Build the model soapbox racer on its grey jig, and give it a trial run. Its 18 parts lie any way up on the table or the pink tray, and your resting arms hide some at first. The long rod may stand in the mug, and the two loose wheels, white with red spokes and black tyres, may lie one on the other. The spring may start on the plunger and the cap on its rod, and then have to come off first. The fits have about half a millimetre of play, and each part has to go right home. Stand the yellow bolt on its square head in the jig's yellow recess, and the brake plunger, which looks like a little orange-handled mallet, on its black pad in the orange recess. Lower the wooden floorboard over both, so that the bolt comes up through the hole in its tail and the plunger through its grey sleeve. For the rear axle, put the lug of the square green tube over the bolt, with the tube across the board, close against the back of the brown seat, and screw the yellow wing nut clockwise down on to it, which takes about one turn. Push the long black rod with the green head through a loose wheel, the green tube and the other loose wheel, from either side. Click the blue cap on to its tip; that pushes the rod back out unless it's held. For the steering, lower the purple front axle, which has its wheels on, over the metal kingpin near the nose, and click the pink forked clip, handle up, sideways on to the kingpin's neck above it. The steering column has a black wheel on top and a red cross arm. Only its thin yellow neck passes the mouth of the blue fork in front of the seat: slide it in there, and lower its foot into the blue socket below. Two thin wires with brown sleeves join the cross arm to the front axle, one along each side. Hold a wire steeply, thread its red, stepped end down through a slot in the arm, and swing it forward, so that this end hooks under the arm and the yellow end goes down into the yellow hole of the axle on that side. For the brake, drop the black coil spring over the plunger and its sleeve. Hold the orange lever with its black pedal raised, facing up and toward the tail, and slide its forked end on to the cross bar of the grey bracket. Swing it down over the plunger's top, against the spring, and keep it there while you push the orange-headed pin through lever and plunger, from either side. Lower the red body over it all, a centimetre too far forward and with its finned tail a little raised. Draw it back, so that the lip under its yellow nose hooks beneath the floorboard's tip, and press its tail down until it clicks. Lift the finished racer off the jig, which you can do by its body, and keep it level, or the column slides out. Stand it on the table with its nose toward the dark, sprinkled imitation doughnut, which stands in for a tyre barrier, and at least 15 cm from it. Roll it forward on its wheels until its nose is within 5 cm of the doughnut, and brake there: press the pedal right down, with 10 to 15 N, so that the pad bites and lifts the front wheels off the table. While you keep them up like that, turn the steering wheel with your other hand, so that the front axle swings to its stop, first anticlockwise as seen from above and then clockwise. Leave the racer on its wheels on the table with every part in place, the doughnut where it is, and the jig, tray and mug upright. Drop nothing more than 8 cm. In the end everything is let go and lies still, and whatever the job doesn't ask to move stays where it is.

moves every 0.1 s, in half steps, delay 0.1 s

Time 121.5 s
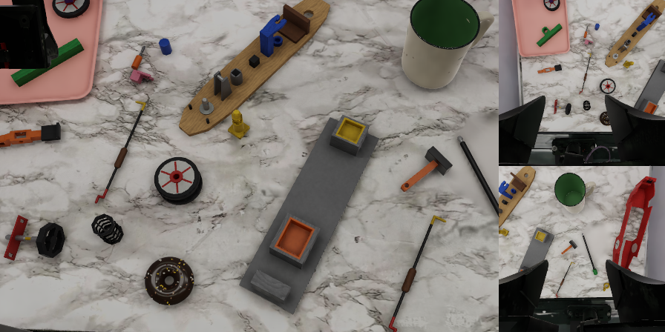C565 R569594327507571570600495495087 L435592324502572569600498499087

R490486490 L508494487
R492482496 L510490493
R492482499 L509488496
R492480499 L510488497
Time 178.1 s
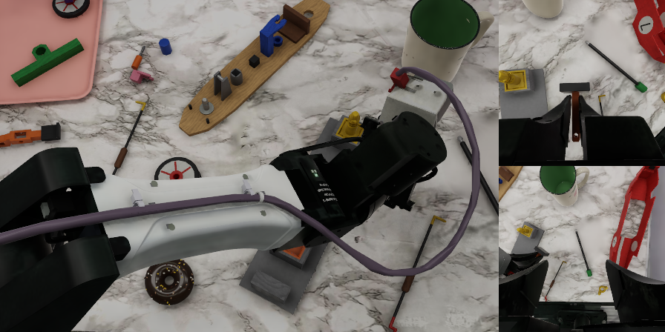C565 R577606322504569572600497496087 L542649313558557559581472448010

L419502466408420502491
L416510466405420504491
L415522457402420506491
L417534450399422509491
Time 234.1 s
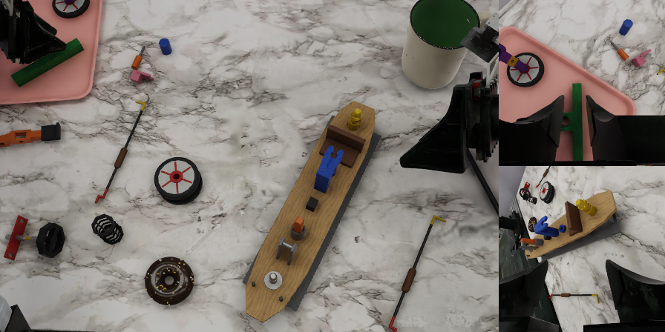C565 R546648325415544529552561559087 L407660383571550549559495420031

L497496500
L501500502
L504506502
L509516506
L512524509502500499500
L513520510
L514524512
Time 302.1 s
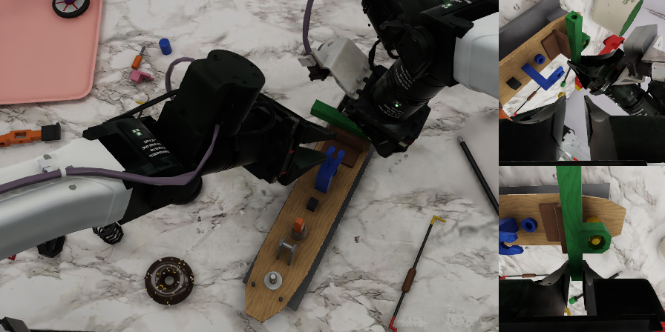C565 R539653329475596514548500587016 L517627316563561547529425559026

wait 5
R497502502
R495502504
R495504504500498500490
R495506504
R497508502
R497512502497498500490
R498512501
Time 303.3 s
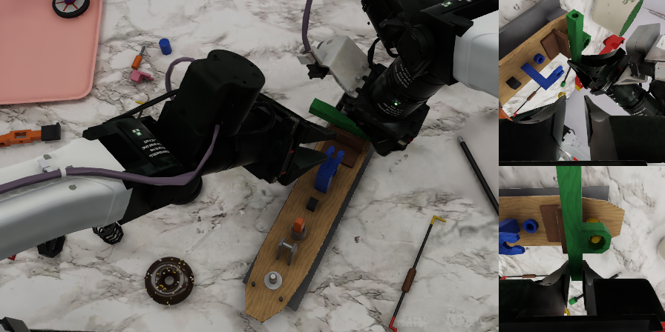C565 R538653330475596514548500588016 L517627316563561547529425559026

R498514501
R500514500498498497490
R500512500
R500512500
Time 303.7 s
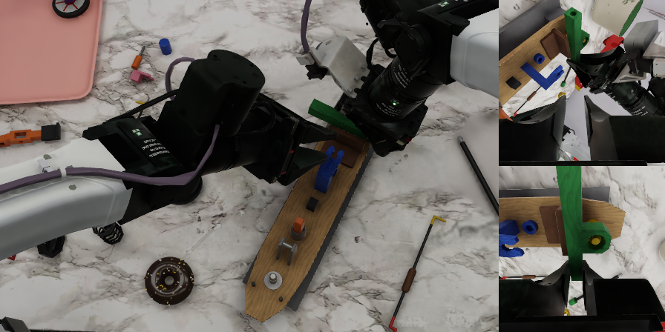C565 R538654330475596513548501588016 L517627316563561547529425559026

R500510500
R500508500
R500508500
R500508500
R500508500
R500506500
hold
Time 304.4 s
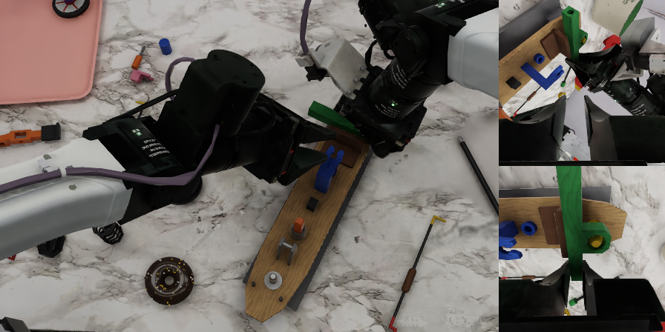C565 R538655330475596512548501588016 L517627316563561547529425559026

hold
hold
hold
hold
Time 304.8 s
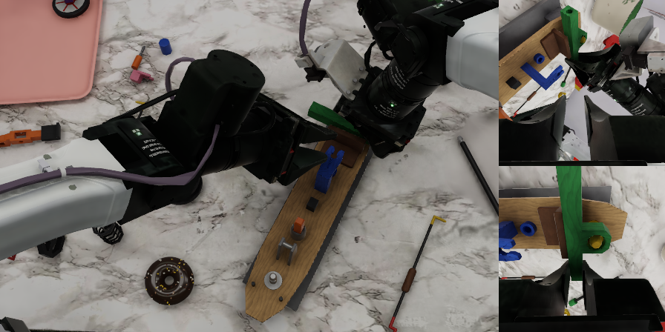C565 R538655330476596512548501588016 L517627316563561547529425559026

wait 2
R501502502
R503502500498500501490
R503504500
R504506502497502500490
R504508502
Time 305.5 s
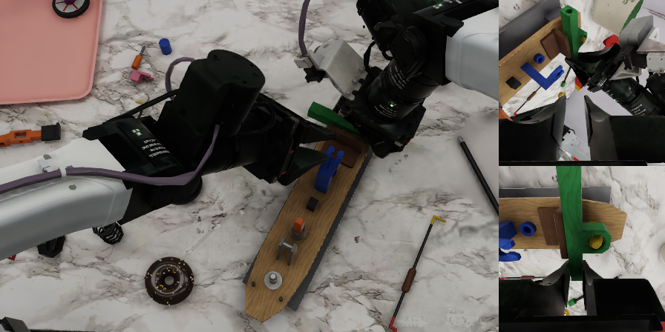C565 R538655330476596513548501588016 L517627316563561547529425559026

R504508502
R504506502
R504504502497502500490
R504502502
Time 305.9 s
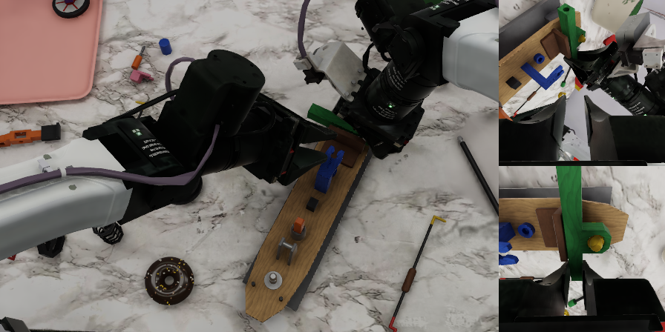C565 R538656330476596512548501588016 L517627316563561547529425559026

R506502501
R504500502
R504500502
R504500502
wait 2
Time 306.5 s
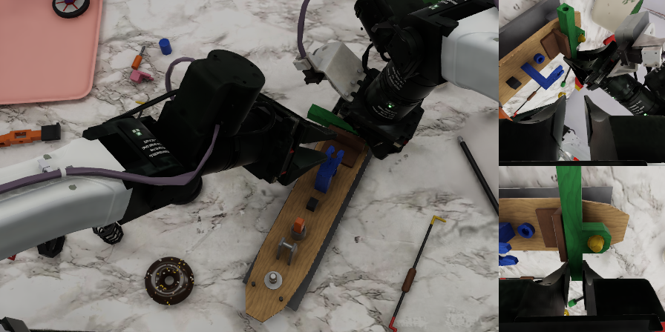C565 R538657330476597511548502588016 L517627316563561547529425559026

hold
R500492500
R500490500
R500492500
R500492500
R500492500
R499494498
R496494498
R498496497502500499490
R497500500503500498490
R499502498504500495490
R500504500504500495490
R501506502505500494490
R500508500504500492490
R500508500504500492490
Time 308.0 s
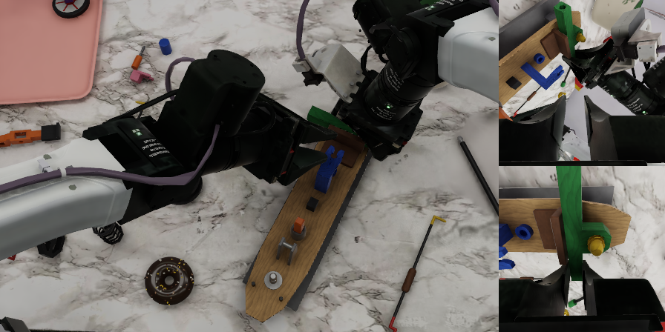C565 R538657330477597510548502588016 L517627316563561547529425559026

R500510500505500494490
R500510500504500495490
R500510500504500495490
R500510500
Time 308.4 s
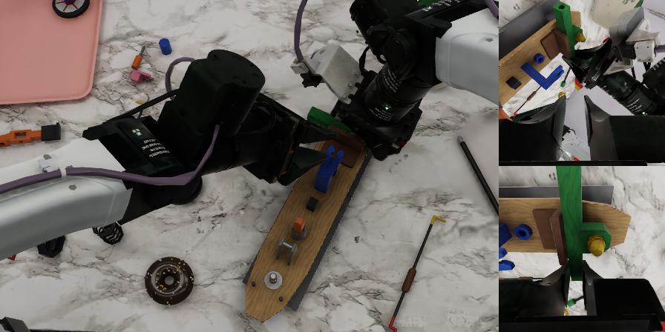C565 R538657330479597511547501588016 L517627316563561547529425559026

R500510500
R500510500
R500510500
R500508500
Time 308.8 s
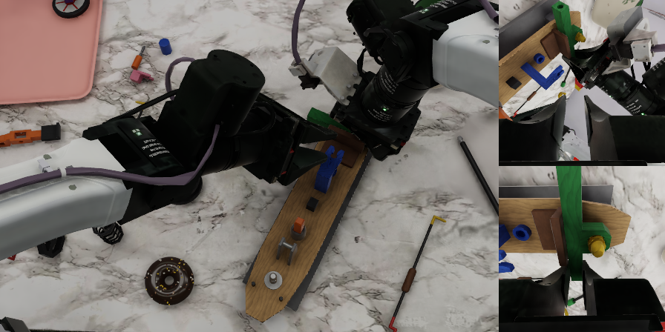C565 R538658330480597512547499588016 L517627316563561547529425559026

R499504498
hold
hold
R499502498500502500514 L498496497
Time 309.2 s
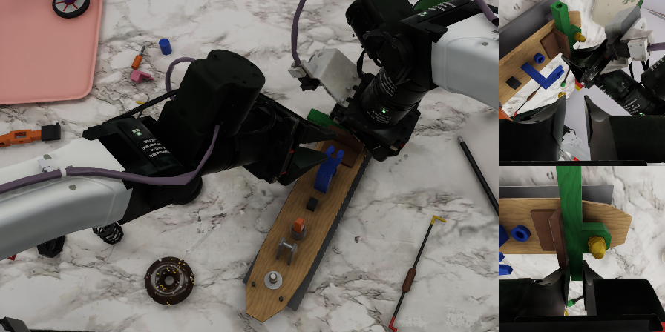C565 R538658330481597512547498588016 L517627316563561547529425559026

R499502498500500500507 L494490492
R500500500500502500506 L484478482503502500500
R499498496 L473466471
R505490494 L458462474517512500500
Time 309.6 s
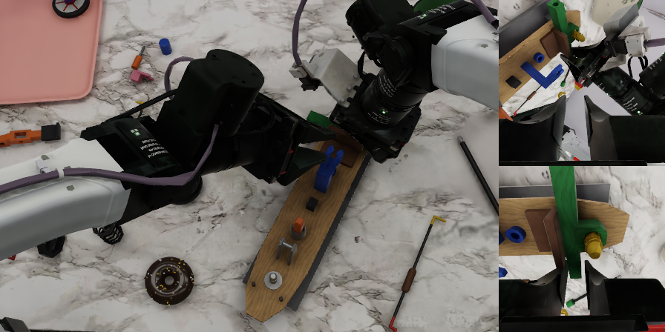C565 R539659330482597514548497588023 L516626315564561548528424559026

R511482492 L448472481530522503500
R522470483497500502506 L445502504549536505500
R535458476497500502506 L453514528566548505500
R553454457496502501514 L463518543584562502500
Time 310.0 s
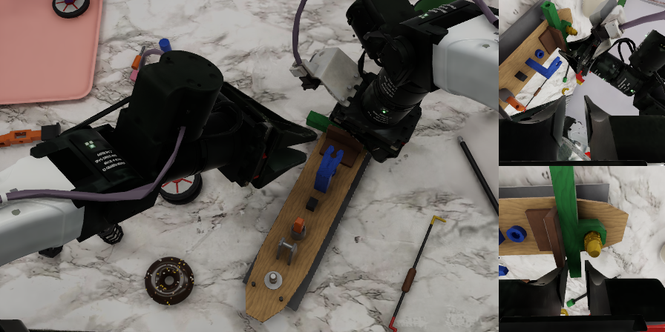C565 R539658330482597515548496588026 L508623313567555550533417546026

R568458444493504498510 L472510546594572499500
R587472422488508494516 L479508548603578497500
R597484409485510494510 L481510544606582498500
R614494392483516490516 L480508540610584497500
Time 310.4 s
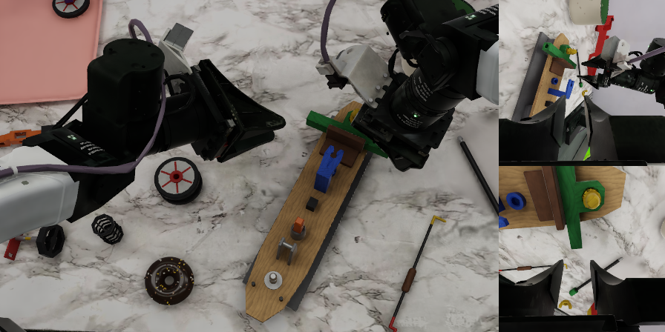C565 R547652324482597517552495585043 L499630322579538547541409504026

R625498383482520489510 L478506537612586496500
R632498375482524486515 L477502535612586496500
R635498373481526484509 L479492538612586493500
R634506371480526483507 L479498531604576492500
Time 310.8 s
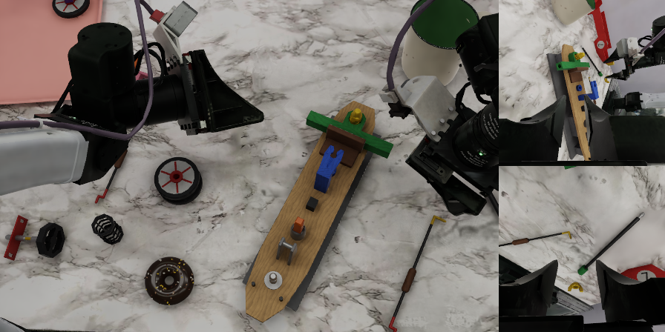C565 R565652309488598515564496577060 L491639331593522530534418454026

R631514371478524484500 L479516518592568493500
R618526378479518486500 L482538499566552495500
R608532384479514488500 L486548491546540495500
R583532404481506492500 L490538487531528494500
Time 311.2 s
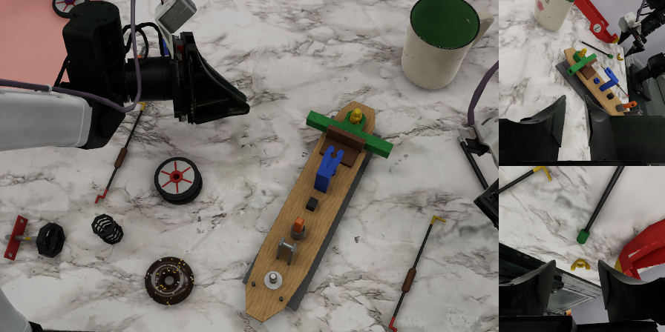C565 R584654292497599512577495564063 L486645338599513510516441421026

R567530422484500495500 L494528492521518494500
R542522446486494498500 L495512494515512496500
R528514464489492498500 L496504495510508497500
R514506479493490500500 L496504495506508498500
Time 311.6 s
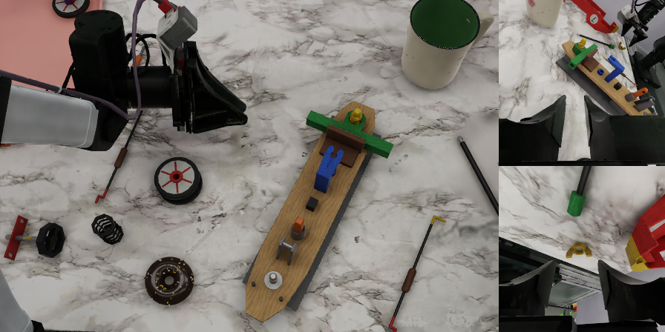C565 R594658281500600506581496559063 L486649338599511504509449415026

R509502486494492499500 L495504494503506498500
R504502485494494502500 L495504494500506497500
R501502484494494502500 L496504495500506497500
R501502484494496502500 L496506495
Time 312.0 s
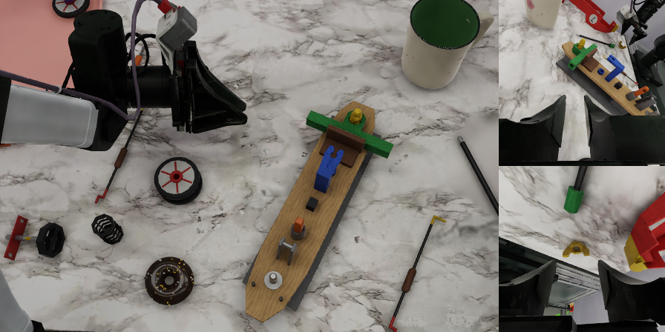C565 R596659281501600507579495561063 L486649338599510504508451413026

R501500484492496503500 L496506495
R501500484494498502500 L499504498
R498500487494498502500
R496500488494498502500
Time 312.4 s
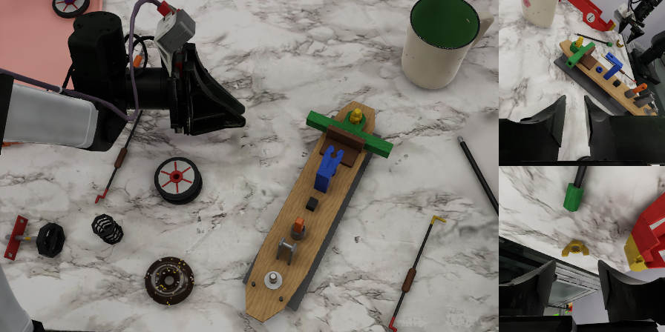C565 R596659281501600506579495562063 L485650338600509501506450413026

R496500491494498502500
R497500492
R498500497
hold
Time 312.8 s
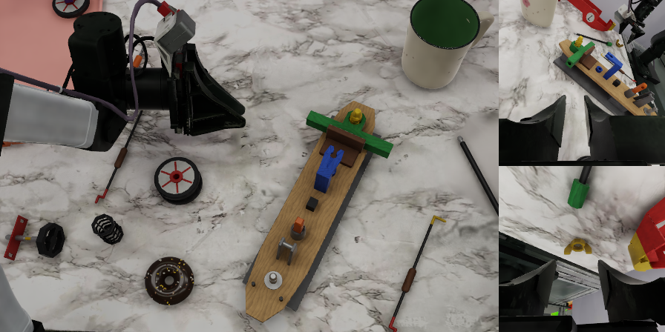C565 R596659279500600504578497563063 L485650338600509501506450413026

hold
hold
hold
hold
hold
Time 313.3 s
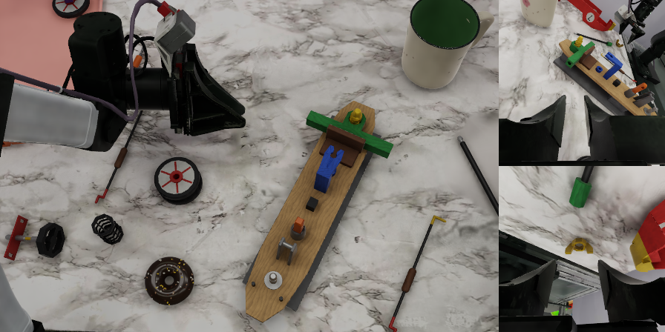C565 R596659279500600503578498563063 L485650338600509501506450413026

R501504502
R501512502500498497500
R504524499499496496500
R506534498499496496500
R504536499499496496500
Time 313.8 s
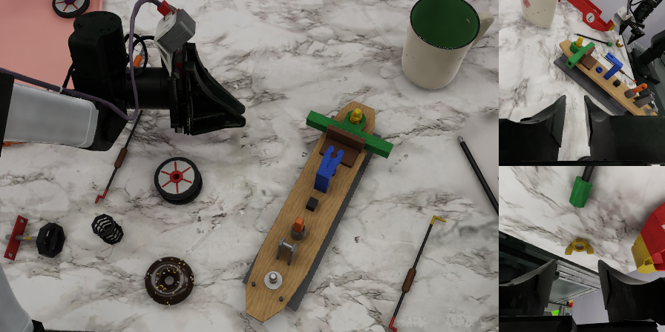C565 R596660278500600502578499563063 L485650338600509501506450413026

R506532505502496496500
R509526508504496495500
R509524508505496496500
R508522507505496496500
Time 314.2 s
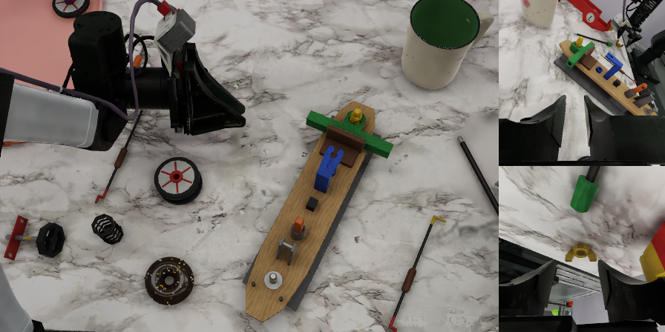C565 R596664277501600500577499563063 L485650338600509501506450413026

R508522504
R507522502
R505518504
R505516504
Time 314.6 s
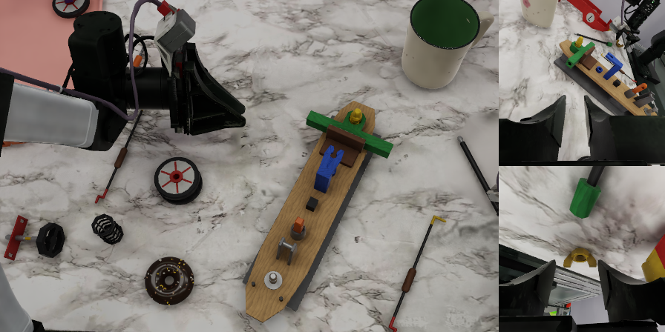C565 R596667277502600500576499564063 L485650338600509501506450413026

R506510505
R505508504
R505506504
R502506503
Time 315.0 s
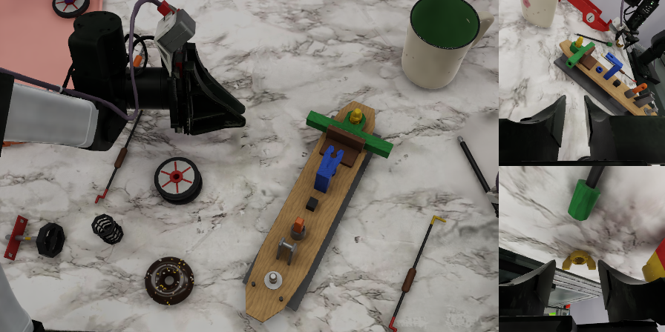C565 R597668277502600501576498565063 L485650338600509501506450413026

R502506503
R501504502
hold
hold
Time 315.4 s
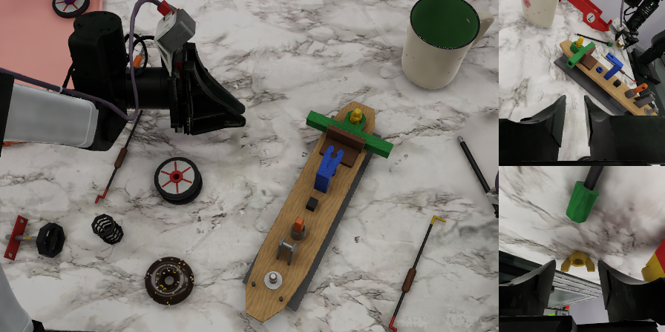C565 R597668278502600502576497565063 L485650338600509502506450413026

hold
R500500500500500500471
R500500500500500500471
R500500500500500500479
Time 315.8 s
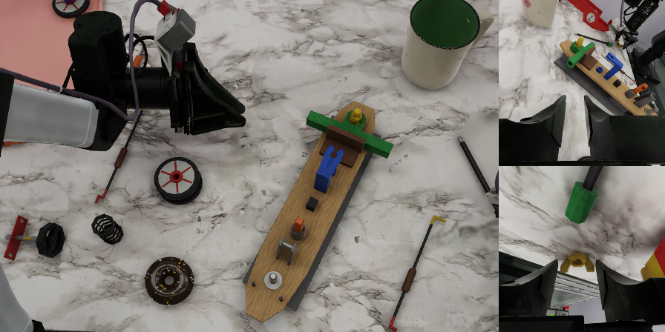C565 R597668278503600502576497565052 L485650338600509502506450413026

R499500498498502501489
R499500498498500501489
R499500498498500501489
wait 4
R500492500
R499486498
R497470500
R495454506500498500490
R484440519503490500490
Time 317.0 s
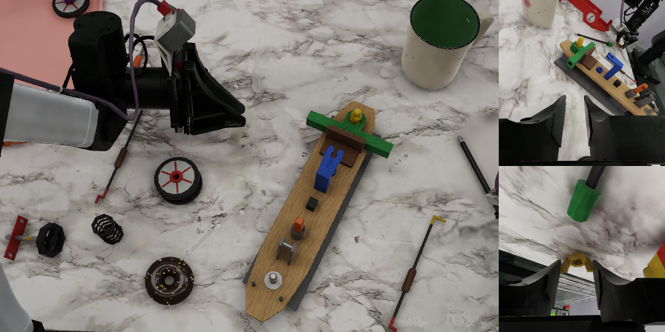C565 R597668277502600500576499565047 L485650338600509502506450413026

R475432536506484498490
R450436553507470500490
R428442564503460500490
R406444581503450500490
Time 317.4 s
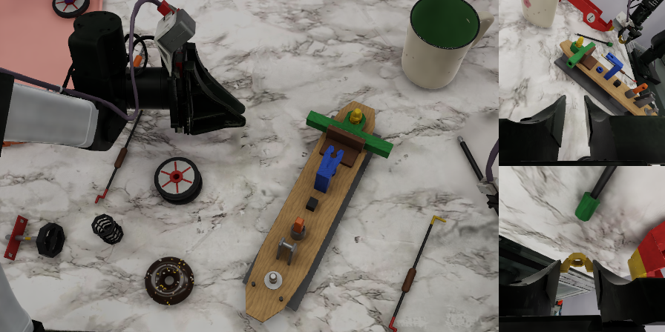C565 R593661282502600502568497574047 L485650338600509502506450413026

R392446592501444502490
R380446603501438502490
R375444607502434503490
R372442609502432503490
